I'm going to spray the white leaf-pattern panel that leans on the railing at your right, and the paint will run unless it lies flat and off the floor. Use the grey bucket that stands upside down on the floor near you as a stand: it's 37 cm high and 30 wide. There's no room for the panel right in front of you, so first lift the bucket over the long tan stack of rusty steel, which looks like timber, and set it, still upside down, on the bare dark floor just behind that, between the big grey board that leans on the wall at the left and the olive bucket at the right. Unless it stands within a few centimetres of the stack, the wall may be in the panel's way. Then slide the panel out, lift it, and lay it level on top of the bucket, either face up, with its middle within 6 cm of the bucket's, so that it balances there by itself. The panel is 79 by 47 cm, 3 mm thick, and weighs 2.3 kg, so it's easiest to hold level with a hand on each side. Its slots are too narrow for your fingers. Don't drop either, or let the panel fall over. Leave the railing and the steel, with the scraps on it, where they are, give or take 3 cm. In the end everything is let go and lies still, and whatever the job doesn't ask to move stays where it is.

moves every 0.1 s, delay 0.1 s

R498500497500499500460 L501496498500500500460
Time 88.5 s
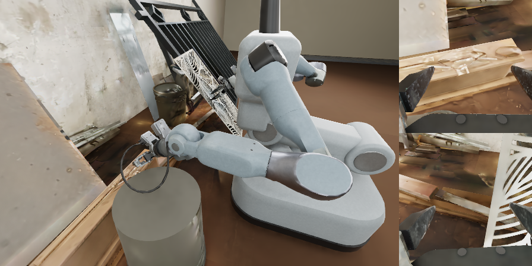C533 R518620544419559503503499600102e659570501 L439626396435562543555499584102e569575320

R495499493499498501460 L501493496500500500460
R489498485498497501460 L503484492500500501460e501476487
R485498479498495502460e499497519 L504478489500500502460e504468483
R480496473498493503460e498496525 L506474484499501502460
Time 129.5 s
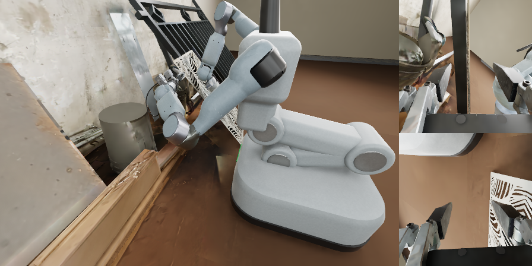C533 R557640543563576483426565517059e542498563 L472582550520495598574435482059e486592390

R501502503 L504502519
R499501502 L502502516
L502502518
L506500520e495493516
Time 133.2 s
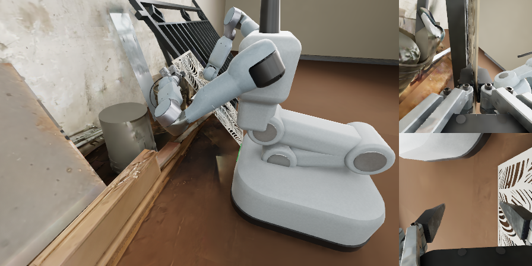C533 R567642548562573469428568516079e559506573 L475581556522504597576436485003e477581393

R510502507497503500500 L500473468505501501498
R511502507497502499500 L500473467505501501498
R511502507497502499500e517509506 L500471467505501501497
R512503507497503499500e519510507 L501470466505501501498
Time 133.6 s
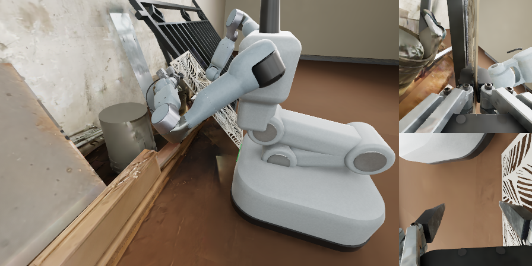C533 R572643551561570464429569515079e563508575 L474580543522504597577437485003e477580381

R510503505496503500500 L500471470505502501497
R510503507496503500500 L500470470505502502497
R513503508497503500500 L499469468505502502497e506497473
R512502507497503499500 L499470472506502501497e506498478
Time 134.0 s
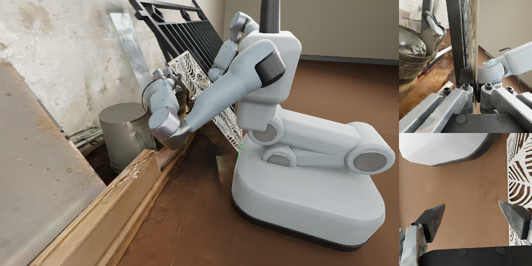C533 R576644553560568458430570514079e569511577 L472577529523505597578439485003e478578369

R511502506497503499500 L499470473506502502497
R511503507497503500500 L498469469506502502497
R511502506497503500500 L498469472506502502497
R510502505497503499500 L498469473506502502497
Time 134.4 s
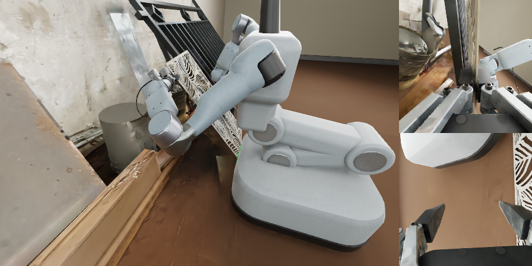C533 R581645555558566453431571513079e572514578 L470575517524505597578440483003e481575358

R509502505496503499500 L499467469506503502497
R507501504496503500500 L497468472505502502497
R504500502497503500500 L497468473505501503497
R502499500497503500500 L501466470506502504498
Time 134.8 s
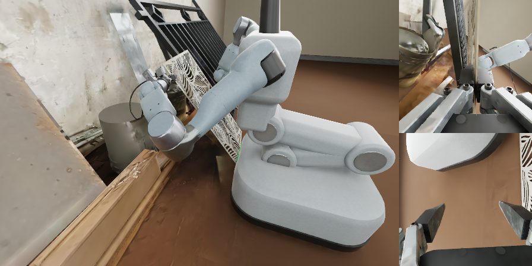C533 R584645557557563447432572512079e575516578 L468571505526505597579442482003e484570349

R501499499497503501500 L499466470506502504498
R498497498496503501500 L500467471506501504497
R495496495496504501500e496500500 L501467469506501505498
R494496496497504501500e495499500 L500467468506501505498
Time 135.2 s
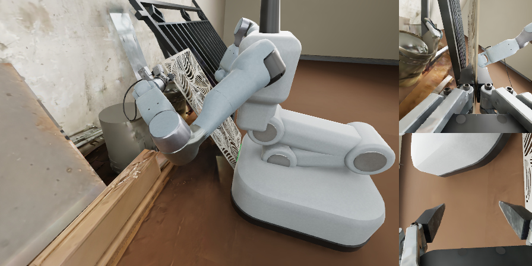C533 R583644555553560440432572511079e576518579 L468566492527504596581446479003e488564339

R496495496497503500500 L500467468506501505498
R494495495496503501500 L500468468506500505498
R493495494496503501500 L501469468505501505497
R493496494497504501500 L504469468505502505497
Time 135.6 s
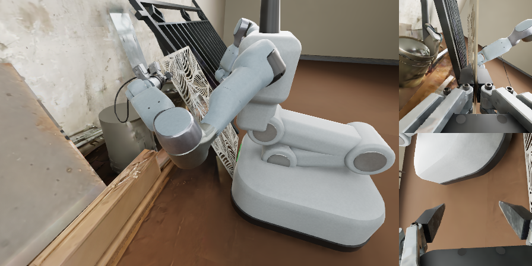C533 R581642553550557435432572511079e575518579 L466560479526503596584450479004e494557329

R491497494497504502500 L505469467506502505497
R491497494497504502500e495499500 L504471468506501505497
R488498495497504503500e493499499 L504473468505501505497
R488499497498504503500 L505472467505502505497
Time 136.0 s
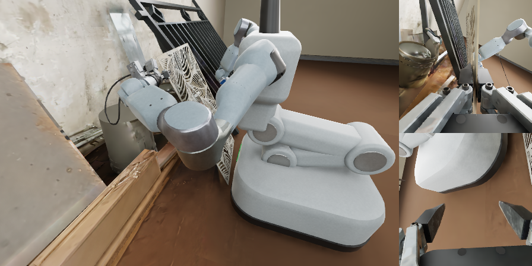C533 R577640550544556430430570512079e576518579 L466555465526502596587456477004e501550321

R487500496499505503500 L504473468505502505496e519486486
R484501496499506503500 L503475467505502505496e519486486
R480502496499506504500 L503476466505501505496
R481503497500505504500 L502477466504501505495
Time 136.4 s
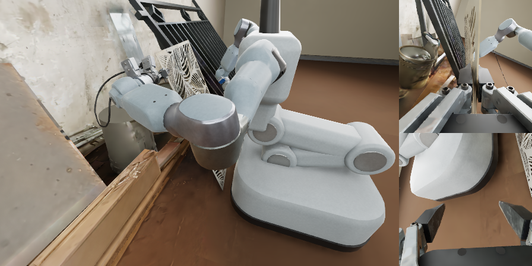C533 R571641549537556426428568516079e576519579 L467550453528501596589461475005e508544316

R480504497500506505500 L502478467504501504495
R479504496500507505500 L502479467505501504495
R481503497500506504500 L501481470505501504495
R489501498499503502500 L501484483504501503495
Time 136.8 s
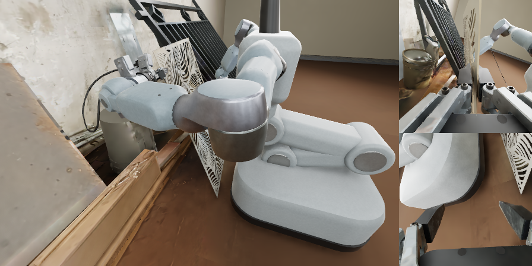C533 R563642547526558423426563522079e578520579 L468545438528501596591467473006e516535311

R488502498500504503500 L501487487504501502495
R484503497500505504500 L503488484504501502495
R483502496499505504500e497500500 L502489483504500501494
R488502497500503503500e495499500 L501490489503500501494
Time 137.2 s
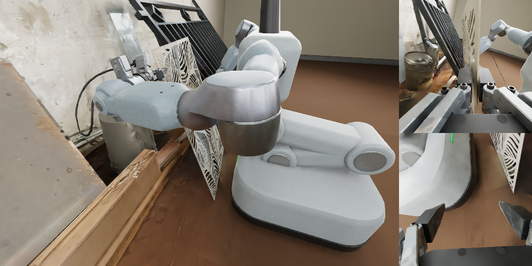C533 R558643547519559421425560526079e578520579 L468544433528500596591469473007e519531310

R493502500500502501500 L502492493503501501494
R492501498500503502500 L503493495504501500494
R492501499 L503494496503501500493
R493500498500502502500 L503496496
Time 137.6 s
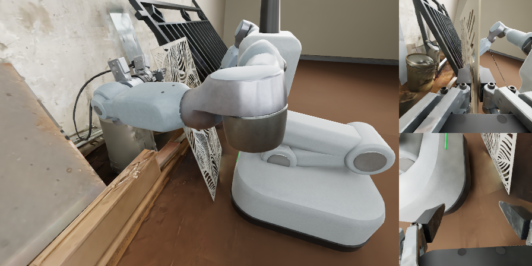C533 R554644547514560421424558530079e578521579 L467544430528498596592470473008e520529309

R493500497 L504496496503501500493
R493500497499502501500 L504497497
R492500497499502502500 L504498498
R496501499 L504497498
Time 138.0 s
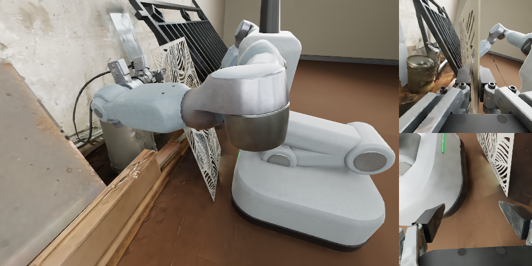C533 R551644546511559420424557531079e578521579 L467543430527496596592471473009e521529309

R498500500 L504497498
L504497499
L504497499
L504497499
L504497499
L504497499
L505497499
L505497499
L504497499
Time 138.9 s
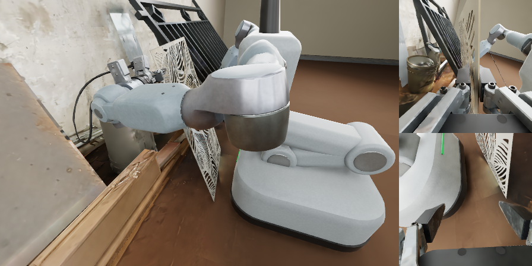C533 R551644546510559420423556532079e578521579 L467543429527496596592471473009e521529309

L503498499
L503498499
L503498500
L503498500
L503498499
L503498499
L503498500
L503498500
L503498500
L503498500
R495498497499500501481 L503497501
R490496495498501503481 L503496502
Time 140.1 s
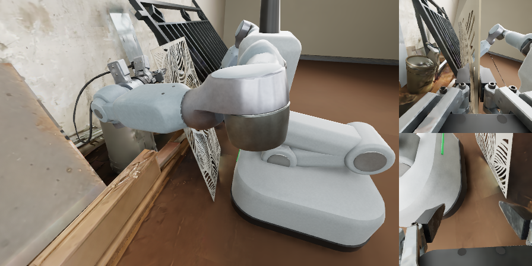C533 R550644545510559420423556532074e578521579 L468543429527496596592471472009e521529309

R481491490496500508486 L504494505501500502492
R474487486494500511500 L504492508
R482490489496500507500 L504492507
R483491489496500507500 L503492507501500502492
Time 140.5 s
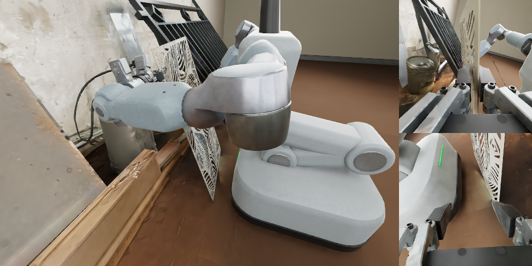C533 R542640542503555417418549530060e579522579 L468543430527496596592472473008e521528309

R475487485494501510500 L503491508
R472486484494501511500 L504490508501500503493
R474486484494500511500 L503491506
R473486483493500511500e505512501 L502492505
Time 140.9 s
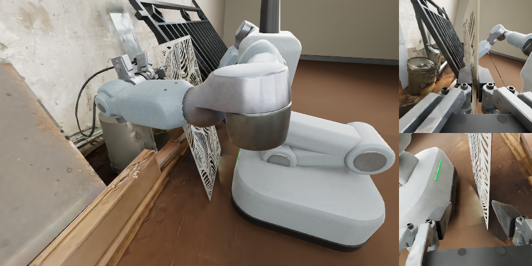C533 R531634537492548413411537528060e579523579 L469541432527497596593473473006e521528309

R477488484494500509500e506513501 L501493504
R478490481493501509500 L501493503
R479490478492501508500 L501493503
R488495484495500504500 L501494503
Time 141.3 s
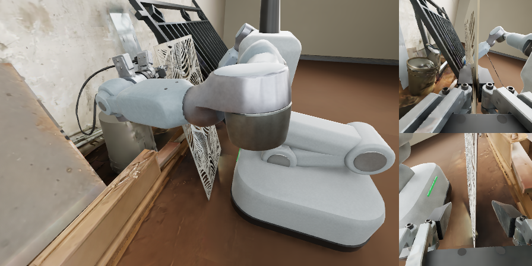C533 R521630530485537408407527526060e580527580 L469541433527497596593474473005e521528309

R494498483496500502500e506511500 L500494502
R495498480495501502500e509514500 L500495501
R495497480494501502500 L499496501
R497498488497500501500 L499496500
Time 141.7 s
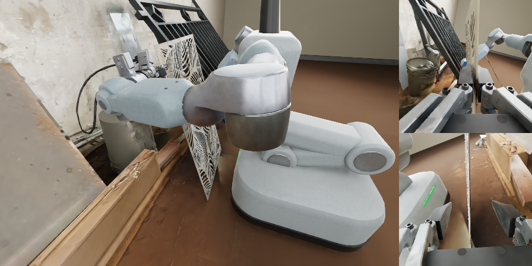C533 R518629524483532407407526526060e580531580 L470540433527497596593474473005e521529309

R499500490498500500500 L499497500
R499499489497500500500e505508500 L499498500
R499499488497500501500e506510500
R499499491
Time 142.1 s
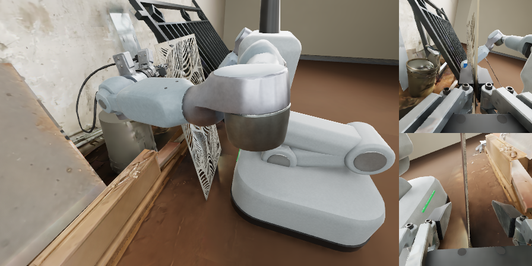C533 R517628520482529406407526526060e580533580 L470540434527496596593475473004e521529309

R500499491498500500500
R500499493
R500500493498500500500
R498499492e504508500
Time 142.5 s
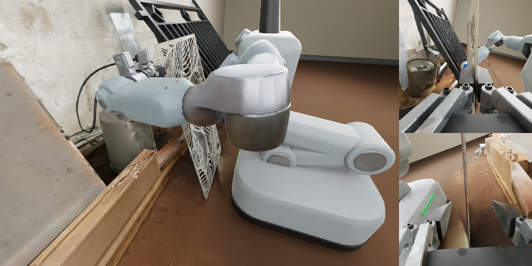C533 R516628518481526406407525526060e581535580 L470540434527496596593475473004e521529309

R499499493498499500500e506509500
R500498496
hold
hold
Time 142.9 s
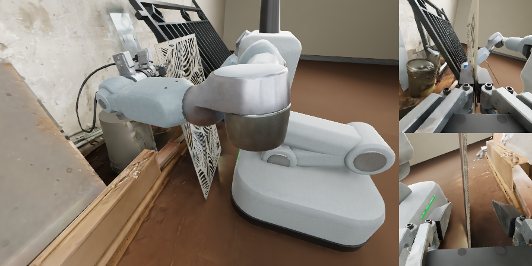C533 R516628516481525405407526525060e582536580 L469540434527496596593475473003e521529309

hold
R503500499500501500460
R505500500500502501460
R506499499500501501460
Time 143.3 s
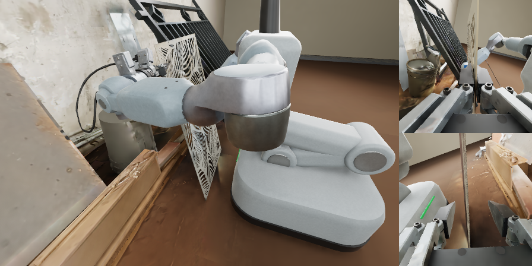C533 R516628517480525405407525526040e583536580 L469540434527496596593475473003e521529309

R504500498500500500469
R502500497500500500481
R501500498500500500494e504502500
hold
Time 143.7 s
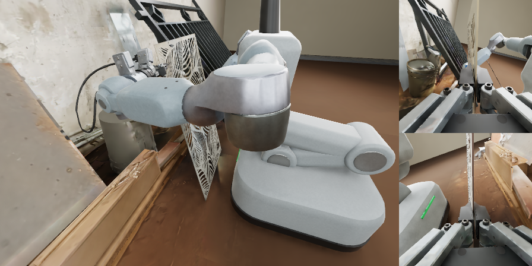C533 R518628516479525405407525527003e585536580 L469539434527496596593475473003e521529309

hold
hold
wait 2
L500500500500500500514
L500500500500500501512
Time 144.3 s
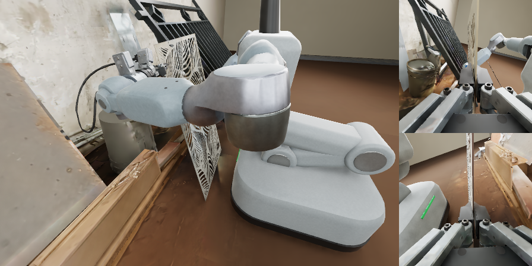C533 R518628516479525405407525527003e586536580 L469538434527495596593475473005e521529309

L500504500499500500509
L500509500
L500508500
L500506500
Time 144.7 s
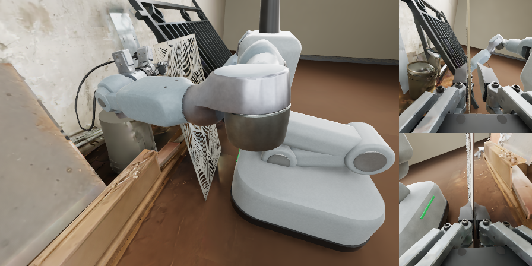C533 R517628516479525406407525527003e586536580 L469538434527495596593476472014e521529309

L500503500
L502507500499499501500
L503511500499497502500
L507523500497497503500
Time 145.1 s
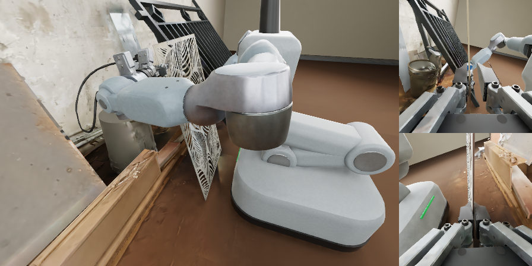C533 R517628516479525406407525527003e586536580 L469540433526496597594477474014e522528309

L511532499496497503500
L509522499
L509523499498500500500
L510530498498500502500
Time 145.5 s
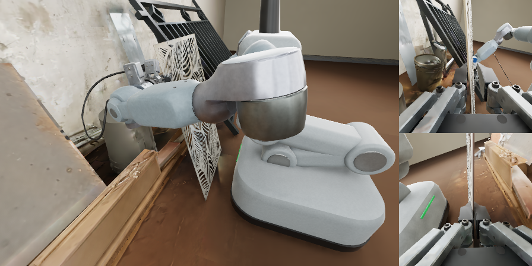C533 R517628516479525405407525527003e586537580 L472551433522501598596480479015e525523308

L511535497497500501500
L510535497497500500500
L510535497497501500500
L510536497497501499500
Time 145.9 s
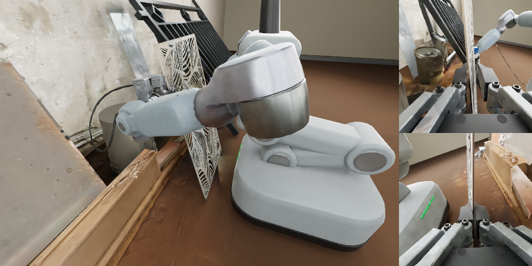C533 R518628516479525405407525527003e586537580 L476565432522506597596481479015e524523308

L510536496497501499500
L509537496497501500500
L508536496497500500500
L508536496497500500500
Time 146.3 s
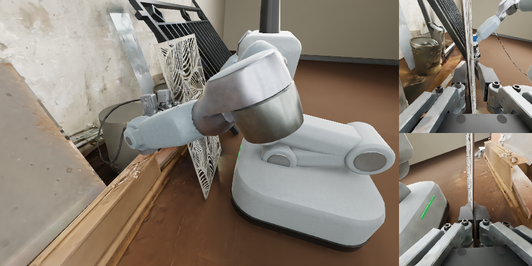C533 R518628516479525405407525527003e586537580 L480580430523510597596481479015e522526309

L509536496497501500500
L509536496497501499500
L509537495497500499500
L508537495497500500500
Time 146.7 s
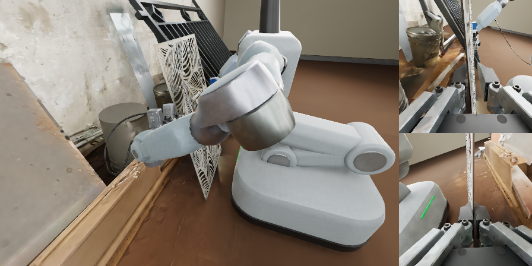C533 R518628516479525405407525527003e586537580 L483594429524514596596481479015e520529310

L509537496496500500500
L509536496496500500500
L509536495497501500500
L509537495497501500500
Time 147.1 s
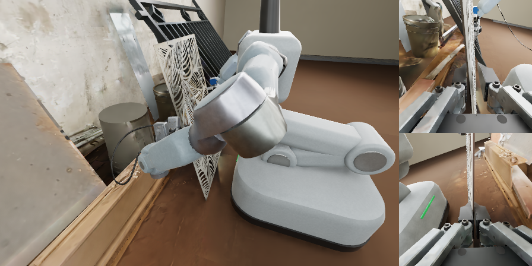C533 R518628516479525405407525527003e586537580 L487608427524519595596481479016e518534310

L508537495497501499500
L508535496497501499500
L507531496497501499500
L505521497e502514501
